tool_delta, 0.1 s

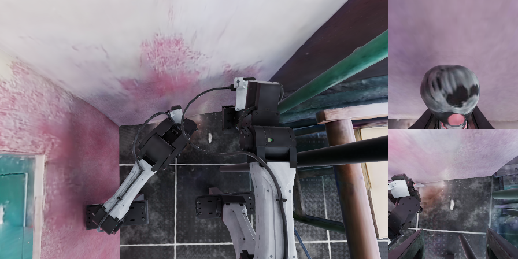R 137 571 143, -4 89 45, 100 0 8, 53. L -63 966 230, -20 56 80, 98 5 20, 26. Camera 1132, 3 99 16, 100 -3 0

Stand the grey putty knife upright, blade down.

R500500500500500500499 L505499503500502500474
